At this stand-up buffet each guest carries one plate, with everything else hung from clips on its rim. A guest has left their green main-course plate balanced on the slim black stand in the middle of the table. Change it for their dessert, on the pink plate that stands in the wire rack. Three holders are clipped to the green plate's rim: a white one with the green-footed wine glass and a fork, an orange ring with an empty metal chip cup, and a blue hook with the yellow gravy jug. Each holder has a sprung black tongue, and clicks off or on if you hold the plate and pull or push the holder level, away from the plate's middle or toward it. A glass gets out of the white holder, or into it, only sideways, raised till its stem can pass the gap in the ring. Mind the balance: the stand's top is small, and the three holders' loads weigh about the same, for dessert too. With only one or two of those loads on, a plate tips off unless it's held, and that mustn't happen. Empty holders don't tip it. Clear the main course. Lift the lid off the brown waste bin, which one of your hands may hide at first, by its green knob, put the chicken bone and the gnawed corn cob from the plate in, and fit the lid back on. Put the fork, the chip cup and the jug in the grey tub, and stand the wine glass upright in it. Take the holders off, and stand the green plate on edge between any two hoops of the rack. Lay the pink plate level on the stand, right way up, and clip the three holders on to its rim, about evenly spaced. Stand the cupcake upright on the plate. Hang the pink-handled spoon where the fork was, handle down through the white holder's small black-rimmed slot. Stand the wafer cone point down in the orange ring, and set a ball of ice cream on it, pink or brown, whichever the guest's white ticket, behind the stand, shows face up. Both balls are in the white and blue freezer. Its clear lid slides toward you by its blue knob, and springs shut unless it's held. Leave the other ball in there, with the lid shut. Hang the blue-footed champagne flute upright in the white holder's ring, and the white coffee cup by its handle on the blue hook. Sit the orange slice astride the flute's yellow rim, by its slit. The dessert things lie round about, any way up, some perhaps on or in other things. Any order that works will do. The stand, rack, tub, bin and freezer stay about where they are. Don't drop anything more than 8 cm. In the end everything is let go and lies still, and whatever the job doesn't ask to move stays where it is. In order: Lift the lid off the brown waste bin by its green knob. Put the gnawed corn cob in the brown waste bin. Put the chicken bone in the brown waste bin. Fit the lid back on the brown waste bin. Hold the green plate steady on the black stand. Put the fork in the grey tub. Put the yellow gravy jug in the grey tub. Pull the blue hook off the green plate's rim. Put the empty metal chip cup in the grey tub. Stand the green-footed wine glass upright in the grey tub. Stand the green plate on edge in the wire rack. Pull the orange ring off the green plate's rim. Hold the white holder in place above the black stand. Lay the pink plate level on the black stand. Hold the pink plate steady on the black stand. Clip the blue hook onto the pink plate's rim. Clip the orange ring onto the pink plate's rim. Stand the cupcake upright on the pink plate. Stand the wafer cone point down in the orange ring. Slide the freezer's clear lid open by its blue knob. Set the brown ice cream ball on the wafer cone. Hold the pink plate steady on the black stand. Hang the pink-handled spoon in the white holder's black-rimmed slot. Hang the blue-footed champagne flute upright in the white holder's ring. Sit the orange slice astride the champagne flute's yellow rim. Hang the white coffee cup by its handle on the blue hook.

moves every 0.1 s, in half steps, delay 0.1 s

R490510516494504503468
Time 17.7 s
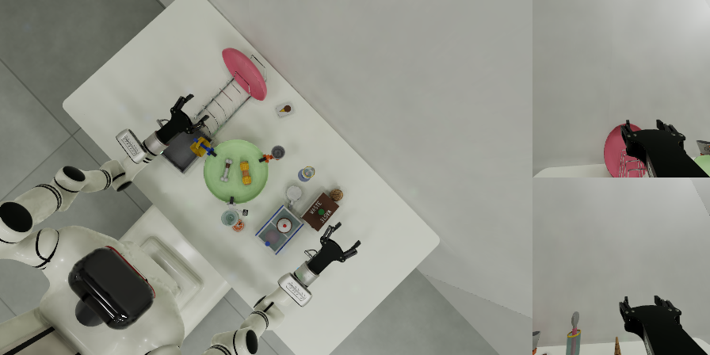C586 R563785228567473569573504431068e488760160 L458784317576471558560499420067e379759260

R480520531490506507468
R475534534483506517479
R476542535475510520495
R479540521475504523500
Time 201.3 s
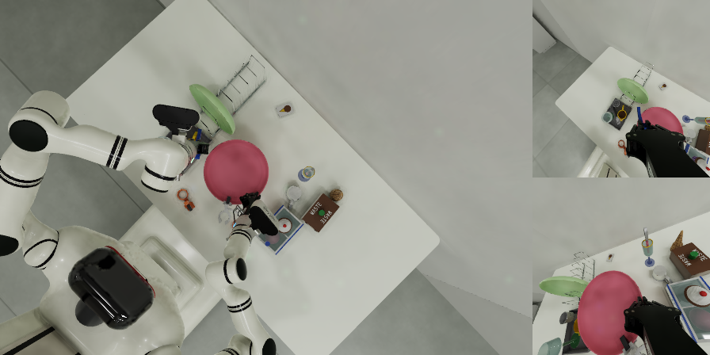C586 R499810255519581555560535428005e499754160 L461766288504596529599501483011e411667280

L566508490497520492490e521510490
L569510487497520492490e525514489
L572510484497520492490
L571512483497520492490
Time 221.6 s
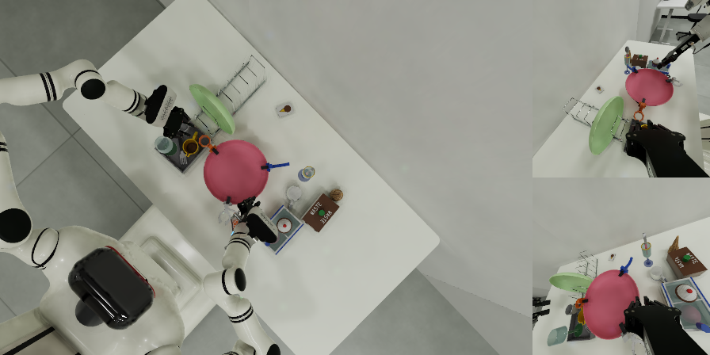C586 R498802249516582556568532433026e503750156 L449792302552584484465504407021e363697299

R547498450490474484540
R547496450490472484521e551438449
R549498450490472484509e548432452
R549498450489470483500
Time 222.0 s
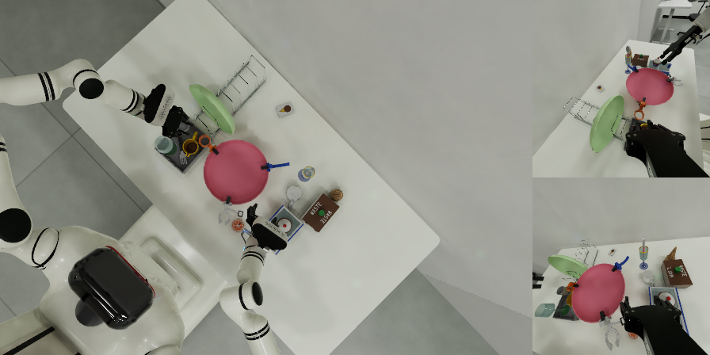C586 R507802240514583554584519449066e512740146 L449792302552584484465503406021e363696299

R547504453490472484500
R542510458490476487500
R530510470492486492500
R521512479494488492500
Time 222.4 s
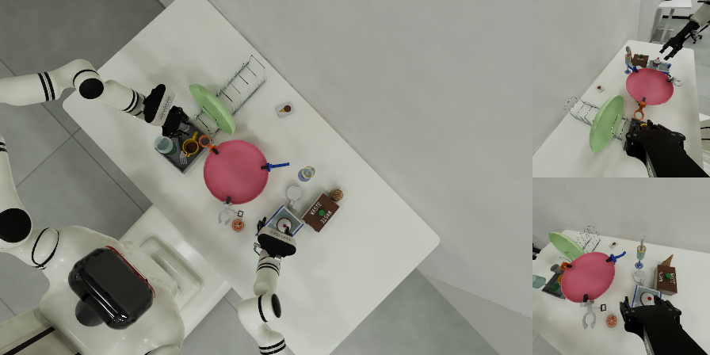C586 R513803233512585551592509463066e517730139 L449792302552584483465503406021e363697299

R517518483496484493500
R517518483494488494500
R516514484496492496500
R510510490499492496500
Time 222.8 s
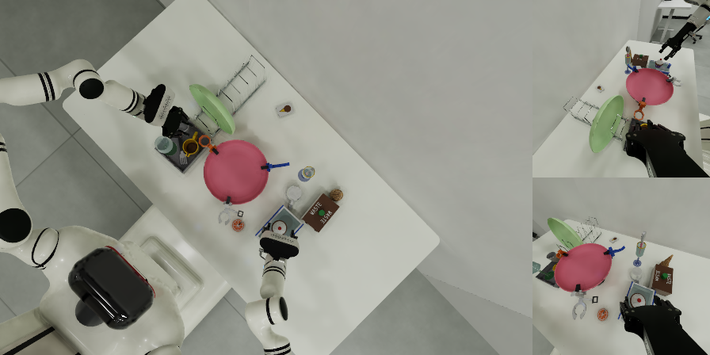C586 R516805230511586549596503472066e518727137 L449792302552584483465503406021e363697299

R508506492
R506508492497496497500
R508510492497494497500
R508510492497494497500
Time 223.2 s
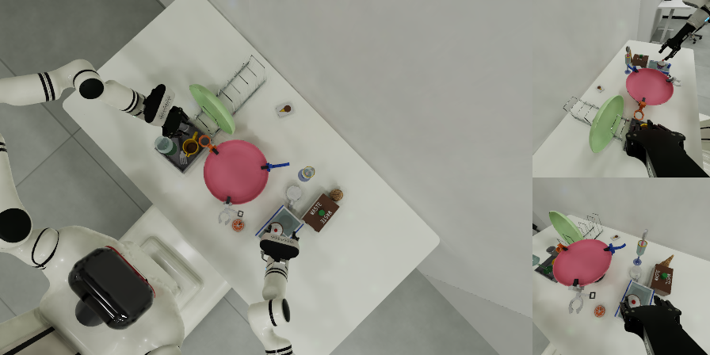C586 R517807228511587549597501476066e518726136 L449792302552584483465503406021e363697299

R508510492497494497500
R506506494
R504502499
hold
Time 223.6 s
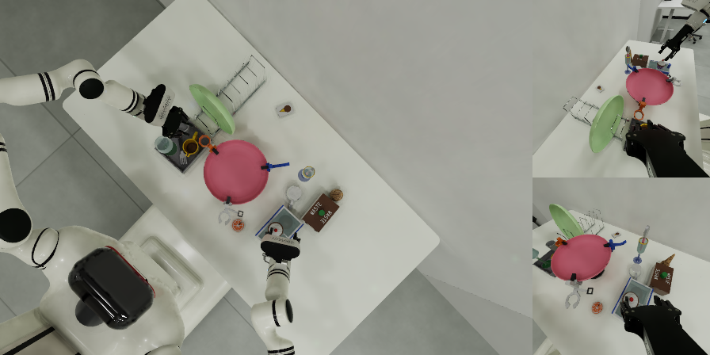C586 R518809227510587548598500479066e518725136 L449792302552584483465503406021e363697299

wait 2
R493500496
R486498492
R473500484
R465502482
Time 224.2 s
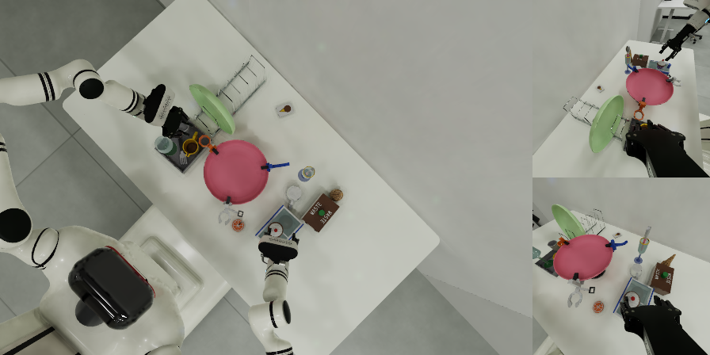C586 R516808226511587548598499479066e517726135 L449792302552584483465503406021e363697299

R475518494
R489534508
R499540518
R499542524
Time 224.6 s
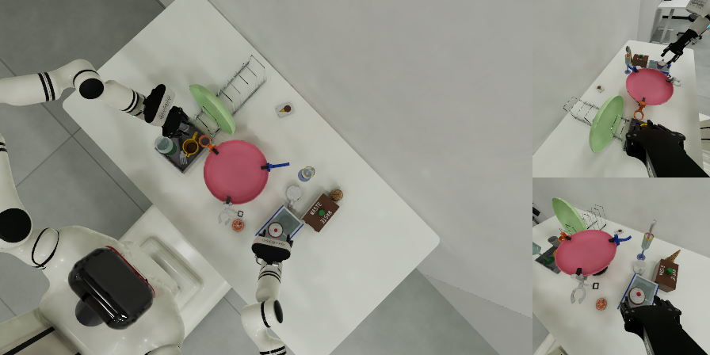C586 R513812225511587547598499479066e516729135 L449792302552584483465503406021e363697299

R499530521
R496520516
R499512513
R499508507
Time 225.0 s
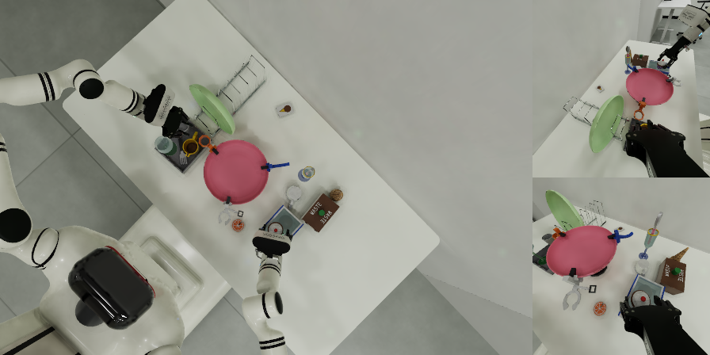C586 R513818229511587547598499479066e514734138 L449792302552584483465503406021e363697299

R499504504501500499469
R499502501500500500469
R497502500500500503479
R497502500500500500487
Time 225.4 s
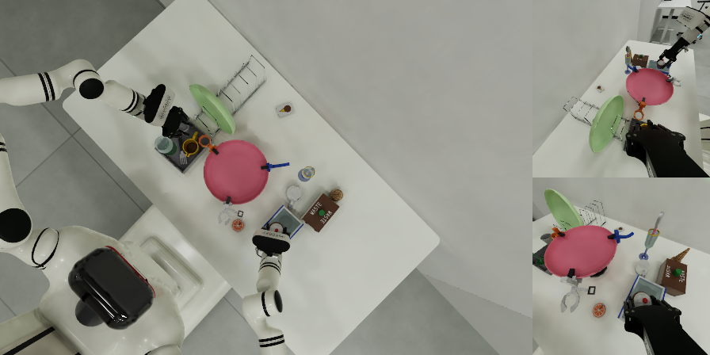C586 R513819230511587548598499480048e514735139 L449792302552584483465503406021e363697299

R499502499500500500487
R499500499500500500487
R499492499
R500482497
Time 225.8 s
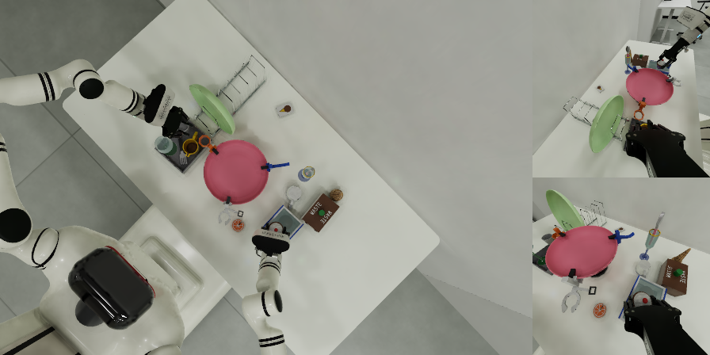C586 R513819230511587548598499480048e514734139 L449792302552584483465503406021e363697299

R503464500
R506450503
R506456503e521466504
R507470501e516472504
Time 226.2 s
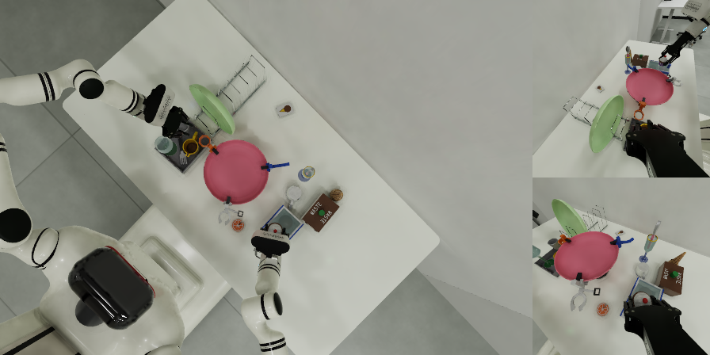C586 R512812230510587548598500479048e516731139 L449792302552584483465503406021e363697299

R506486500
R504494501
R503496503
R504496501
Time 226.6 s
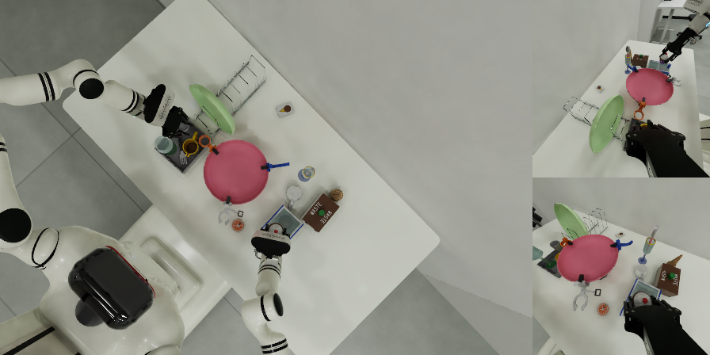C586 R513809229511587548598499479048e518728139 L449792302552584483465503406021e363697299

R503496503
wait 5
R489488517
R479476533500502500490
R466468551
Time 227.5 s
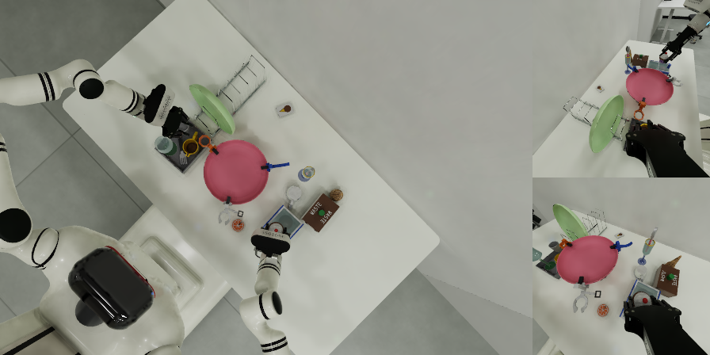C586 R512807232512587548598499478048e518729144 L449792302552584483465503406021e363697299

R462468552501502499490
R458464557
R472478537
R470486541500500500490
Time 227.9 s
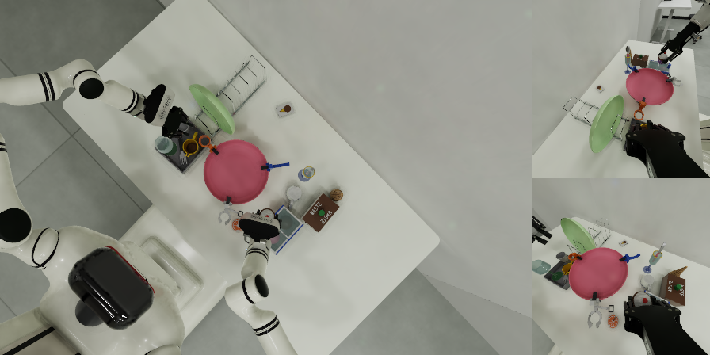C586 R505800242513586549597498477048e519731157 L449792302552584483465503406021e363697299

R465492547499504499490
R452486562
R468492538
R469496540500502500490
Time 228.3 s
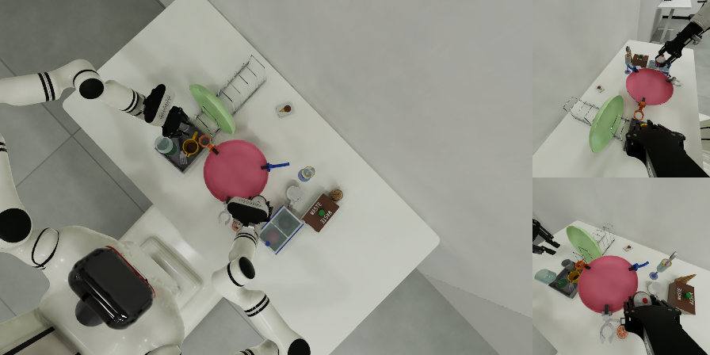C586 R498798252514586548597498476048e516733170 L449792302552584483465503406021e363697299

R465502550
R452500562501500499490
R466502540
R466500540500500500490
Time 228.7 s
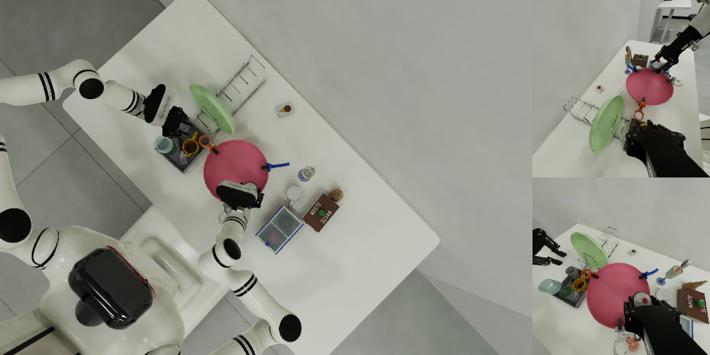C586 R493798261516586548596497473048e512733181 L449792302552584483465503406021e363697299

R463502551499504499490
R458498554
R462506541
R472512534500502500490
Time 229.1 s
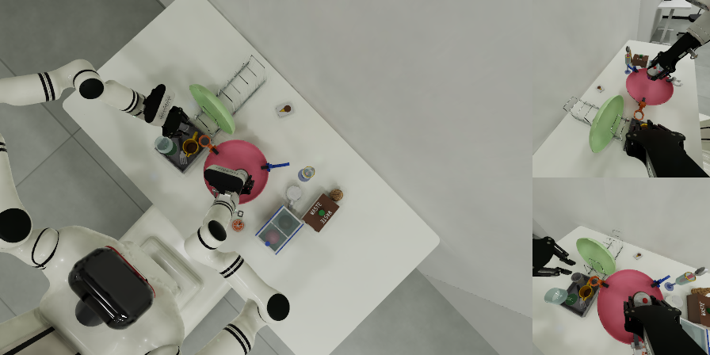C586 R486798271518586547596496471048e505734191 L449792302552584483465503406021e363697299

R482530521
R487544507
R497544497
R497532500
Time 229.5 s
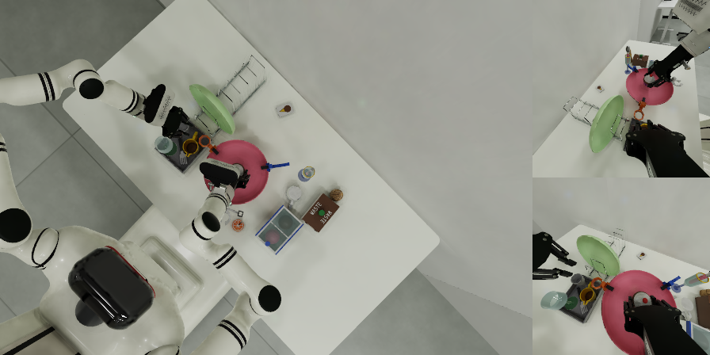C586 R484804273519586547595496470048e502736194 L449792302552584483465503406021e363697299

R497520500e504498499
R497514497e506494500
R503504500501498499514
R504502501501500499512
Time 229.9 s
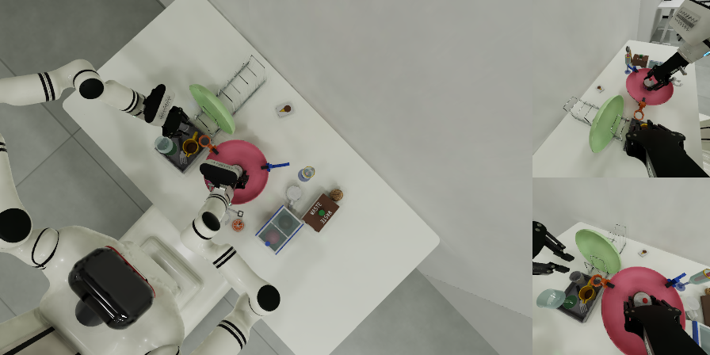C586 R483808273518586547596496471049e502736193 L449792302552584483465503406021e363697299

R503502500500500500509
hold
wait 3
R499492493
R496480487
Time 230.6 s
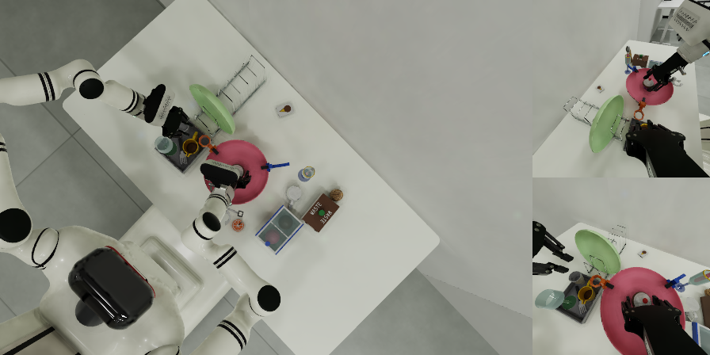C586 R484807273518586548596496471059e502736193 L449792302552584483465503406021e363697299

R493462479
R493450473
R494456477
R499470484
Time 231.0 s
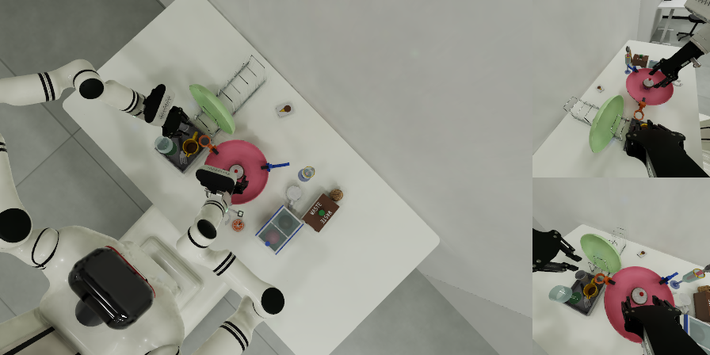C586 R482800269518586548596496471059e504734192 L449792302552584483465503406021e363697299

R499486493
R500494500
hold
hold
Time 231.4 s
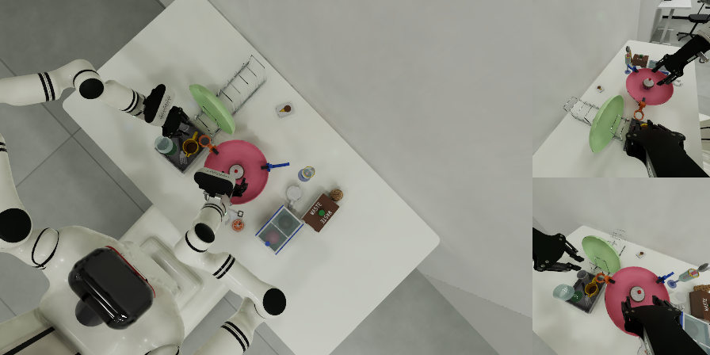C586 R482798267518586548596496471059e505733192 L449792302552584483465503406021e363697299

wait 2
R518494496500504500483
R538488490503506500483
R561484487504510499489
R571484486503512497500
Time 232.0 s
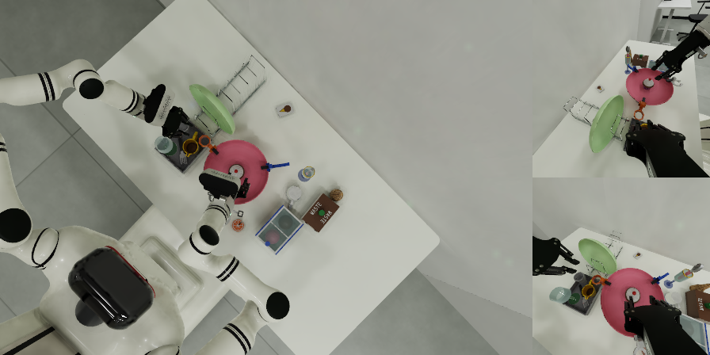C586 R488795266520585548594496467043e508732189 L449792302552584483465503406021e363697299

R571484486501510499500
R569494484503510500500
R572500484504512499500
R571504483504512499500
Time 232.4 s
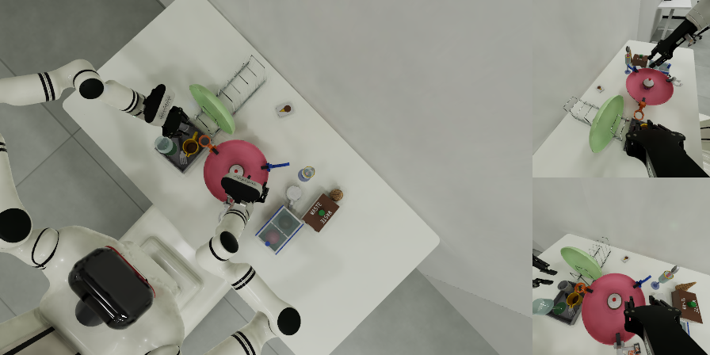C586 R500794264524584548592496461043e513731183 L449792302552584483465503406021e363697299

R571504486504512499500
R575508484504512499500
R575510484504510499500
R574512483501512499500
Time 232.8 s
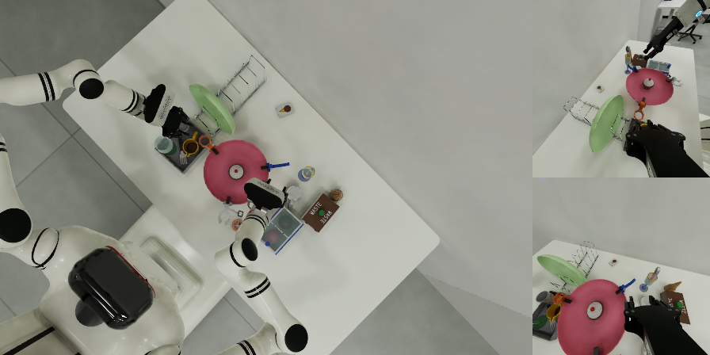C586 R515795261528583549589497454043e516730175 L449792302552584483465503406021e363697299

R574512483501512499500
R569512484504510499500
R569518484504512499500
R569524484504512499500
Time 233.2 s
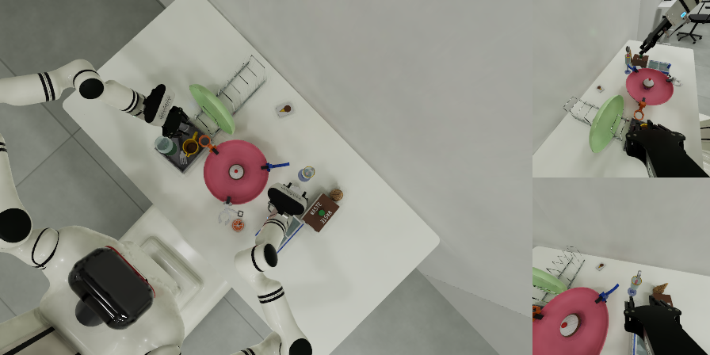C586 R529797258533581548585497447043e518730168 L449792302552584483465503406021e363697299

R564524484504510499500
R561530484503512500500
R561536487503512500500
R554538489504510499500
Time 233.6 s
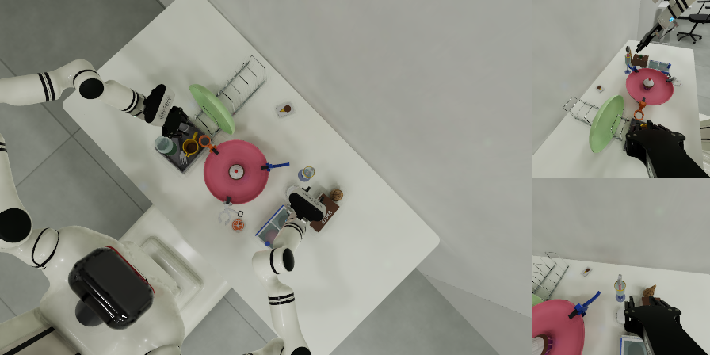C586 R543803255538580547580498440043e518732164 L449792302552584483465503406021e363697299

R545540491504508499500
R537540491501508499500
R530536493501506499500
R520528497503504500500
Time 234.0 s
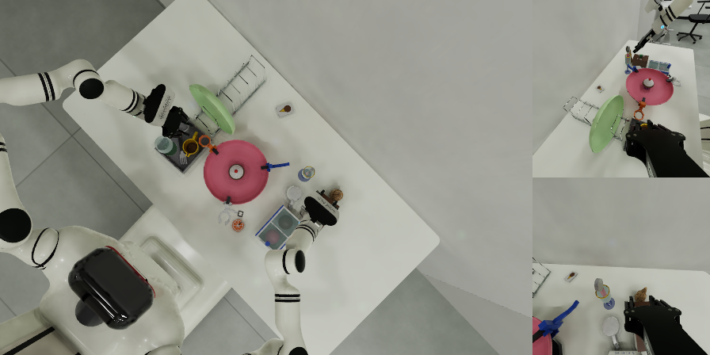C586 R553810253542578546575498434043e516735162 L449792302552584483465503406021e363697299

R517524497501504501500
R507516499
R506512500
R507512501500502500500
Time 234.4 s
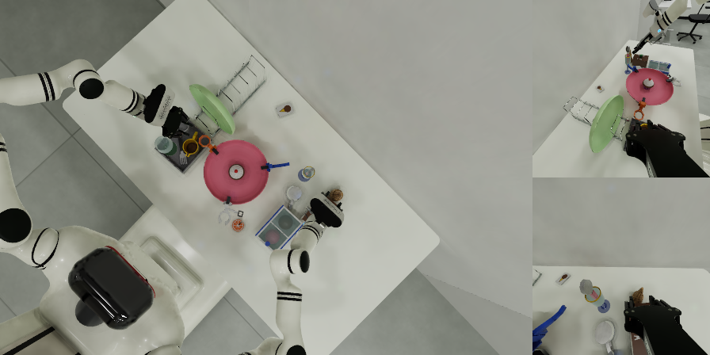C586 R557814252543578546574499432043e515737163 L449792302552584483465503406021e363697299

R508512497
R503510503503500500500
R507510501
R507514499500502500500
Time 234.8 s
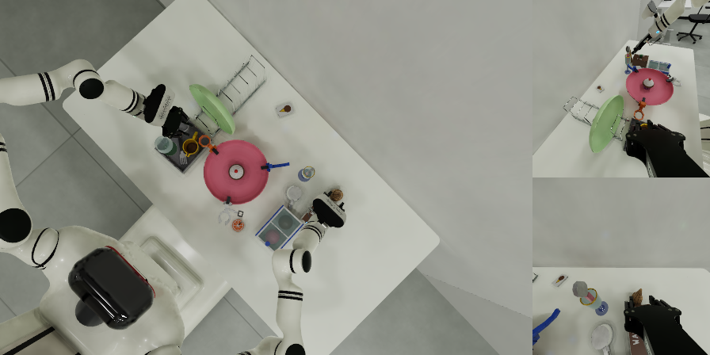C586 R560816252544577546573499431043e515737163 L449792302552584483465503406021e363697299

R504510499
R497504503
R497502503
R497502503
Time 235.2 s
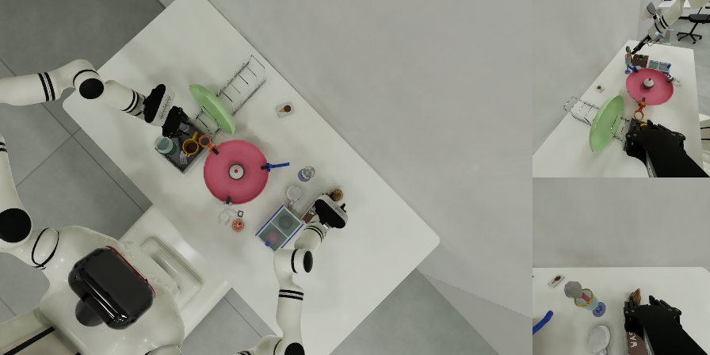C586 R561817251545577545572499430043e515738164 L449792302552584483465503406021e363697299

R497502503
R496502504
R494502503
hold
hold
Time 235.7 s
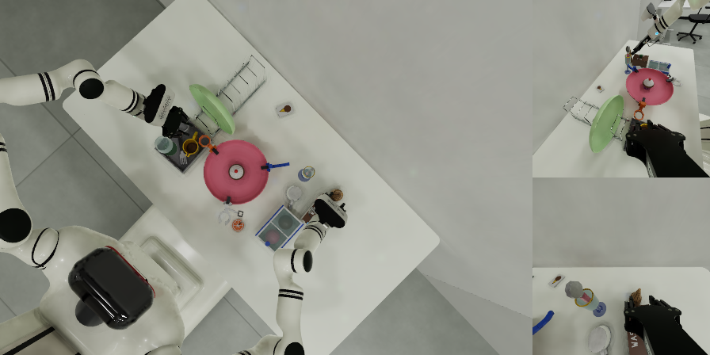C586 R560817252545577545572499431043e514738164 L449792302552584483465503406021e363697299

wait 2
R506508506
R511518511
R514526520
R514532525
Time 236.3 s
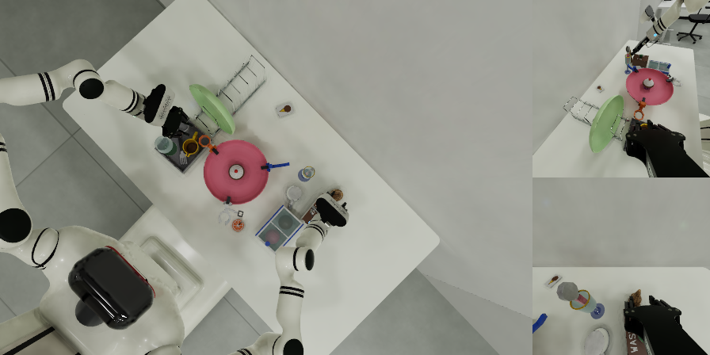C586 R562820252545577545572498431043e514738166 L449792302552584483465503406021e363697299

R511524523
R506516520
R504510513
R500506508
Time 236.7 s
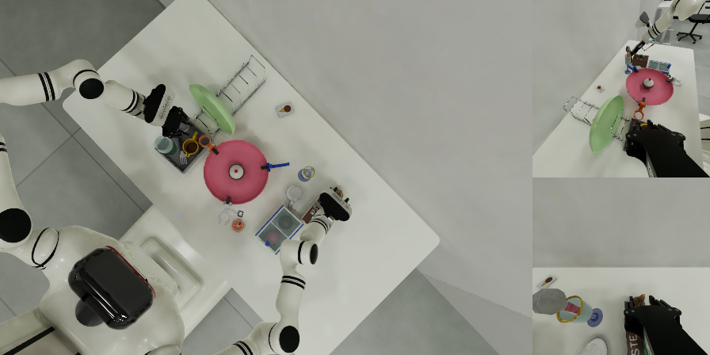C586 R565825256545577545572499431043e512739172 L449792302552584483465503406021e363697299

R500502506501500499483
R500502506501500499483
R500502503500500500473
R500500500500500500481
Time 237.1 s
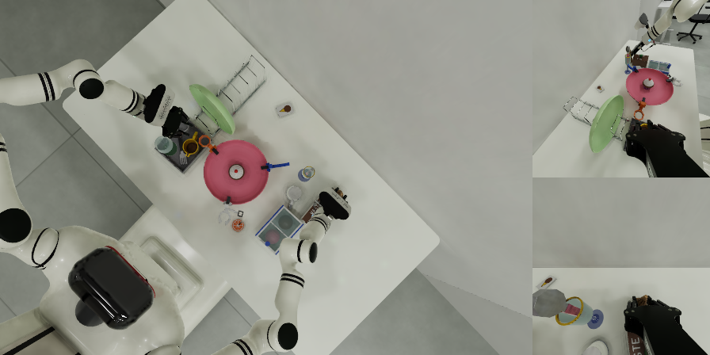C586 R565826257545577545572498431026e511739173 L449792302552584483465503406021e363697299

R500498503500500500486
R501500501500500500486
R501500499500500500487
R499484501
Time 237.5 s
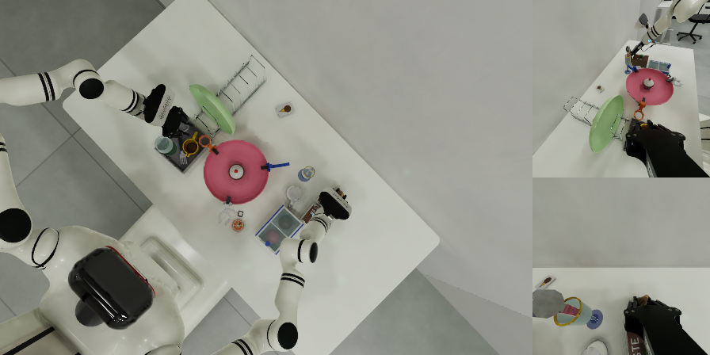C586 R565826257545577545572498431024e511739173 L449792302552584483465503406021e363697299

R500468500
R507444496
R510430493
R511438494
